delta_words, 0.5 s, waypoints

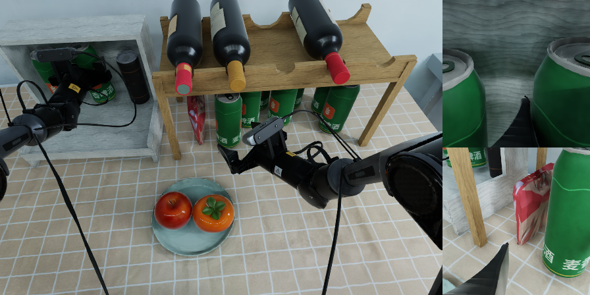R 26 499 418, -61 27 74, 77 1 64, 98. L -355 424 617, -3 12 99, 100 -5 4, 64. Camera 595, -3 79 62, 100 3 0

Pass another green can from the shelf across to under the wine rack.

R left 15 up 20 near 22 ccw 7 open 1 L right 30 up 59 near 56 tipaway 5 cw 7 tipleft 1 close 14
